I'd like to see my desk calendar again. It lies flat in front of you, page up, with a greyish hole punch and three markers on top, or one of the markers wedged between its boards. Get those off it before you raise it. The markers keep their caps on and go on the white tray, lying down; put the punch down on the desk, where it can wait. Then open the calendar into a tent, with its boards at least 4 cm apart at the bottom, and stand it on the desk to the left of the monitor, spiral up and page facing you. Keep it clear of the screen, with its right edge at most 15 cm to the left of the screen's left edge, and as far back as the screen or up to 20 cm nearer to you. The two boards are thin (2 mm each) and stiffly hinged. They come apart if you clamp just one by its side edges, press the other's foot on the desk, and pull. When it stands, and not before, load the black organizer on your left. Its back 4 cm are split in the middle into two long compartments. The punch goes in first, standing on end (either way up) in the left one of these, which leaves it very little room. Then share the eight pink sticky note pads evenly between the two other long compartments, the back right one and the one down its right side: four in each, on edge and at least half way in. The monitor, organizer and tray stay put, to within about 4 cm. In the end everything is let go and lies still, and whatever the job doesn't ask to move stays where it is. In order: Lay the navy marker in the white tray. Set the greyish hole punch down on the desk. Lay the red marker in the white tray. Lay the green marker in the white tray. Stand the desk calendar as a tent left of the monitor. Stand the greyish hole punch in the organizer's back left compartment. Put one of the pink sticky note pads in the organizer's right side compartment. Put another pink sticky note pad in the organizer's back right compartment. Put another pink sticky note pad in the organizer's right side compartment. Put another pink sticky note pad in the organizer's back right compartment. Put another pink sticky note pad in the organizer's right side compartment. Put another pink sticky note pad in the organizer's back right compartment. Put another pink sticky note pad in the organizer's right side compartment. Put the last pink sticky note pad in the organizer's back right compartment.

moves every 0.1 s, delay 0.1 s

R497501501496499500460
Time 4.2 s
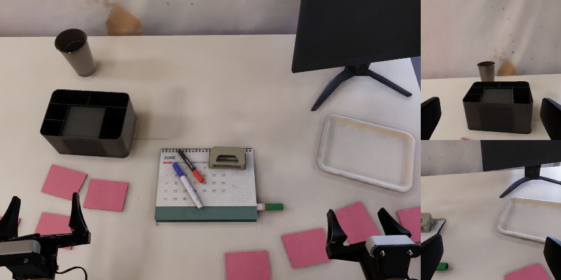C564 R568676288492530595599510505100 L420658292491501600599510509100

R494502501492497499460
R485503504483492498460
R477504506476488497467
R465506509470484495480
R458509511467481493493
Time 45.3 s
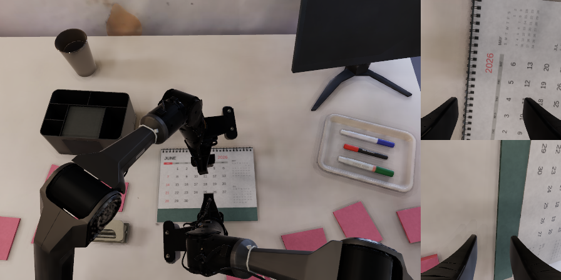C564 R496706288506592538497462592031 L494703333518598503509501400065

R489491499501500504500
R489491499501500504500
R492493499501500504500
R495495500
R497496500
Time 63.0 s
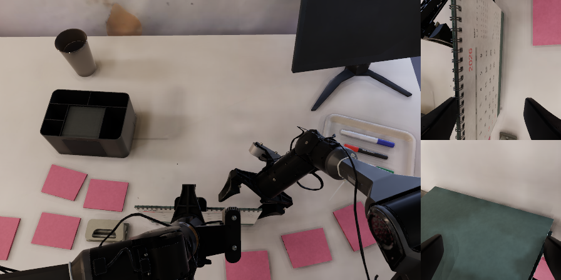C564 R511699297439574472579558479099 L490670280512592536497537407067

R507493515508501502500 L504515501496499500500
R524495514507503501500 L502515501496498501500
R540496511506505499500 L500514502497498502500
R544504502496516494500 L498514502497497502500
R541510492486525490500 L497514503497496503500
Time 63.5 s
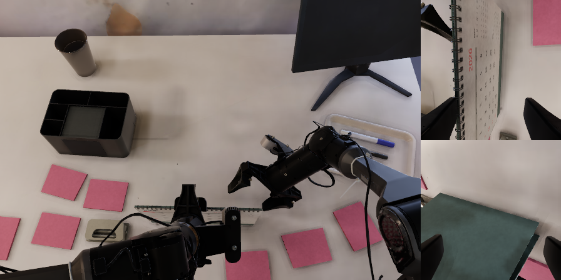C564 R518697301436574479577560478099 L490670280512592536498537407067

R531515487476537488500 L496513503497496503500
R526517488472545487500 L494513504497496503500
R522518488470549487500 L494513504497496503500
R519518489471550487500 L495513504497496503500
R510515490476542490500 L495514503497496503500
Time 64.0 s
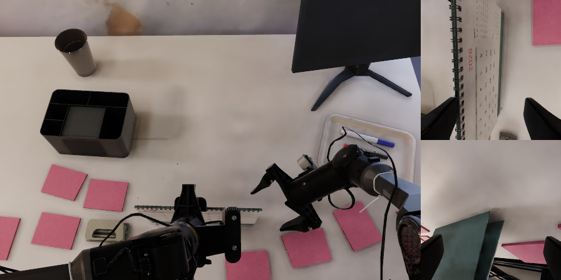C564 R529703295439578485557530424099 L490670280512592536498537407067

R502512491481534492500 L495513503497496503500
R494507493490521495500 L495513503497496503500
R490504495496511497500 L495513503497496503500
R493502497500504498500 L495513503497496503500
R498501499 L495513503497496503500
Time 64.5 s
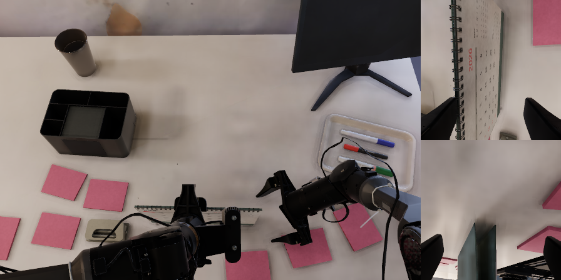C564 R528706292441580490528508404099 L490670280512592536498537407067

L495514503497496503500
R503502500 L495514504497496503500
R503502500 L495514504497496503500
R503502500 L495513503497496503500
R502501500 L495513503497496503500
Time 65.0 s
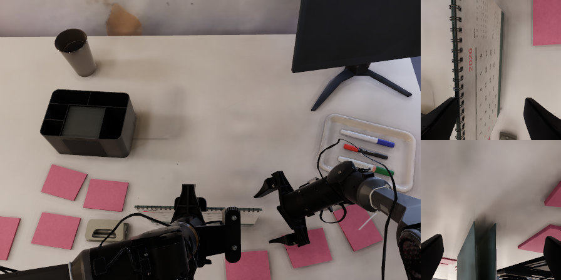C564 R527706292441580490528509404099 L490670280512592536498537407067

L495514503497496503500
L495514504497496503500
L495514504497496503500
L495513503497496503500
L495513503497496503500
L495514503497496503500
R499500502500501500460 L495514503497496503500
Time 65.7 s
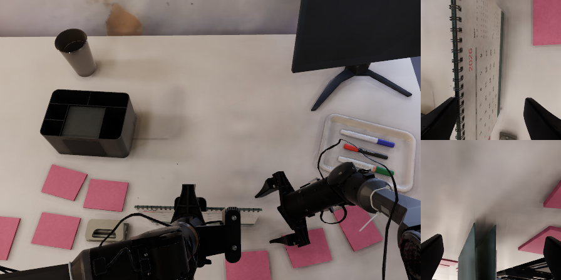C564 R527706292442581491527509404099 L490670280512592536498537407067

R498500504501501500460 L495514503497496503500
R497500506501501500460 L495514504497496503500
R496499508502501501467 L495514504497496503500
R495499511502502501480 L495513503497496503500
R494499514503502501493 L495513503497496503500
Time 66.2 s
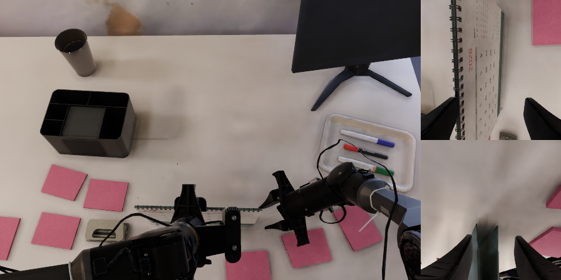C564 R527706293442581492526509404037 L490670280512592536498537407067

R494499514503502501500 L495514503497496503500
R494500513502502501500 L495513504497496503500
R494500512502502500500 L495514504497496503500
R495500511 L495513503497496503500
R494500508 L495513503497496503500
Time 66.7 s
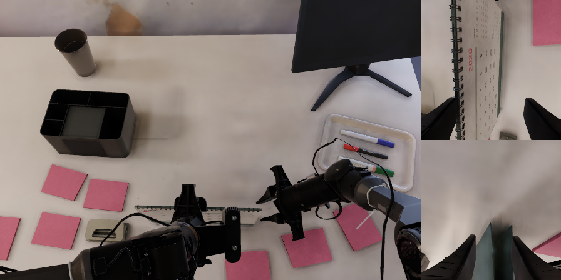C564 R525706296441581497523513404033 L490670280512592536498537407067

R493500506 L495513503497496503500
R490500505 L495514503497496503500
R488500505 L495513503497496503500
R486500505501502501500 L495514504497496503500
R485500505502504501500 L495514504497496503500
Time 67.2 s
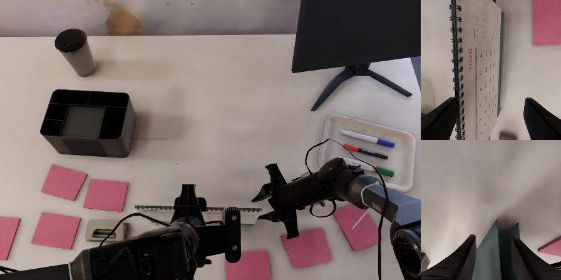C564 R522706297441581497523513404033 L490670280512592536498537407067

R487500505504511503500 L495513503497496503500
R490500505505517504500 L495513503497496503500
R493500504505517503500 L495513503497496503500
R495498505505514503500 L495514504497496503500
R497498504504508502500 L495514504497496503500
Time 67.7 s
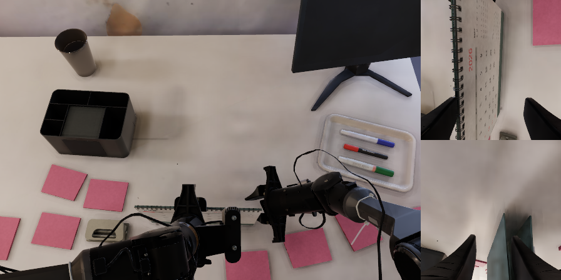C564 R518706298440579512505518402033 L490670280512592536498537407067

R497498501502503501500 L495514503497496503500
R497499500 L495513503497496503500
R497499499 L495513503497496503500
R497499499 L495514503497496503500
R497499499 L495514503497496503500
R497499499 L495514504497496503500
R497499499 L495514504497496503500
R497499499 L495513503497496503500
R498499499 L495513503497496503500
R498499499 L495513503497496503500
R498499499 L495514503497496503500
R498499499 L495514504497496503500
R498500495500500501468 L495514504497496503500
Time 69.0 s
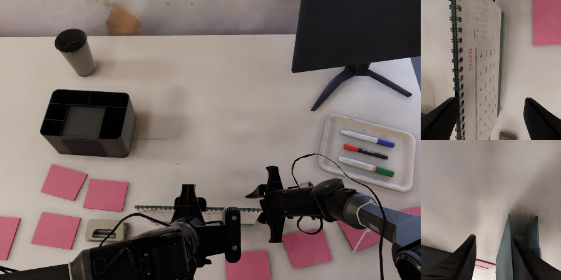C564 R518706299441579517500521402033 L490670280512592536498537407067

R498501492500500501468 L495513503497496503500
R501501492500501501482 L495513503497496503500
R503500494 L495513503497496503500
R503501494 L495514503497496503500
R502500496 L495514503497496503500
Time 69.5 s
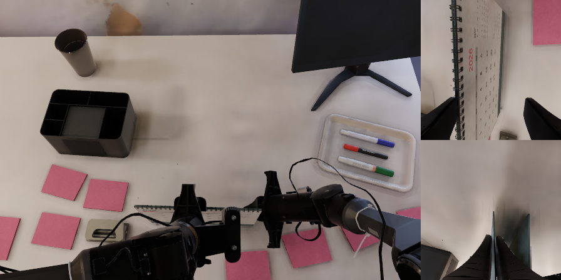C564 R517707297440578517500521402002 L490670280512592537498537407067

R502500497 L495513503497496503500
R502500497 L495513504497496503500
R502500497 L495514504497496503500
R502500497 L495514503497496503500
R502500497 L496513503497496503500
R502500498 L496513503497496503500
R502500498 L495513504497496503500
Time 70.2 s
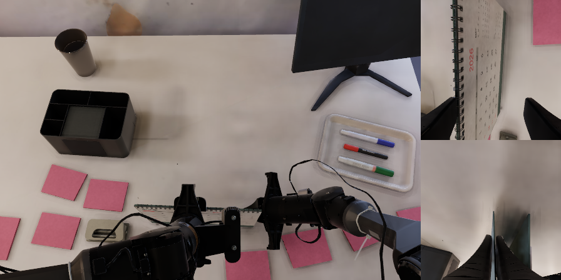C564 R517707296440578517498520402002 L490670280512592537498537407067

L495513504497496503500
L495513503497496503500
L495513503497496503500
L495513503497496503500
L495513504497496503500
L496507502499497501500
L497500501500497498500
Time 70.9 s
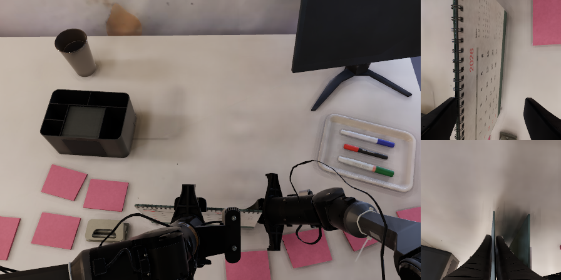C564 R517707295440578517498520402002 L490670280512592537497537407067

R502503500 L496492499503498495500
R505507499 L494482498506499491500
R507509501499501499499 L474483500507498491500
R508511503499503497499 L459482504510498489500
R507510509499504496499 L449482511509496487500
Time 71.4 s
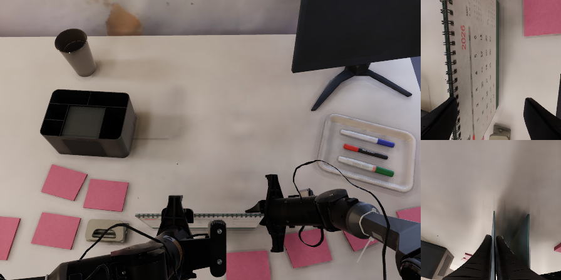C564 R518706295438577517503524403002 L482670275514592538498538408066

R507509513500504496499 L444484514507493486500
R506508517501504496499 L449491519500486489500
R506508521503504496499 L454497521494481491500
R506507524503504496499 L463500522489478491500
R507508527503505496499 L469500523489477489500
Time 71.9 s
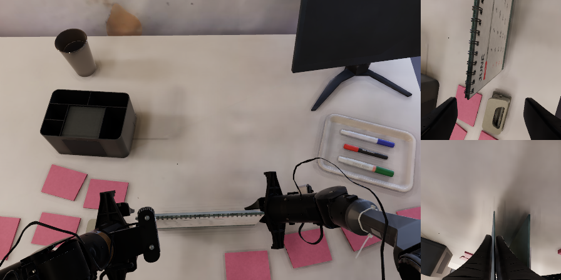C564 R517706296438576517506527404002 L459670278514591539514537408066

R507508528503505497499 L472500525491476486500
R507507529504506497499 L472501527493475485500
R508507528504506496499 L471501529496474483500
R508507529504507496499 L470502530499474482500
R509508528503508496499 L474500528502478485500
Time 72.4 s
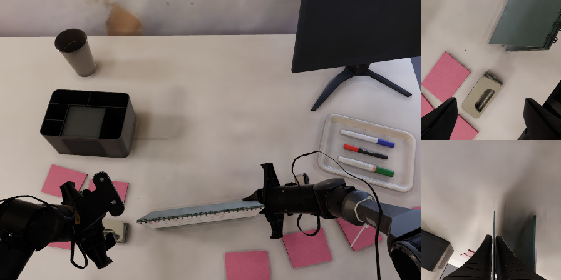C564 R517706302436575519511534406002 L445675283517596522551511415066

R509508527502509497499 L478498525505483489500
R509509524501509497499 L485495521506490495500
R510510522500509497499 L489493518507494499500
R509508520496510497499 L490491517507496501500
R508505518492509498499 L490491516507497502500
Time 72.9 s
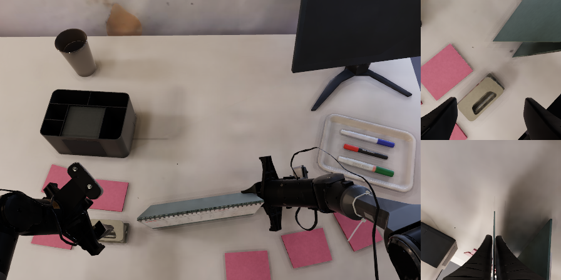C564 R516705307436573523513539409002 L440678287528594522568497426066

R505499522487510500499 L490491516507497502500
R502492526483510502499 L491491516507497502500
R503491538485512503499 L492492515506497502500
R504491547488513504499 L494493512505498502500
R506492560492515504499 L496495508504499501500
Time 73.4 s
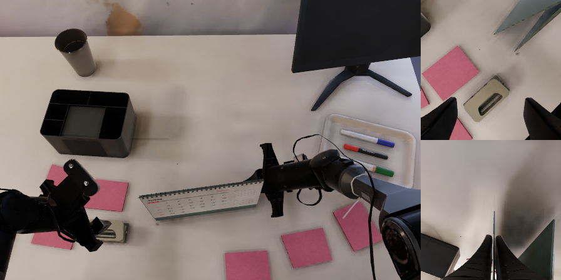C564 R518704314438577515512528405002 L438677289527593526569500428066

R508492569493516504499 L498498504
R510493574494517504499
R511492576495518504499
R510492574495517504499
R509492571495517504499
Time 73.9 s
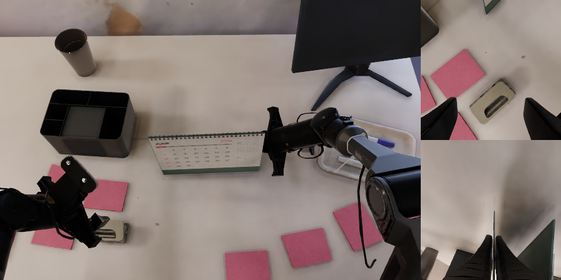C564 R522704337439578517503524403002 L437676291526592528570502428066

R508493561496515504499
R506493553496514505499
R504495544497512505499
R503496540497511505499
R503498536498510504499
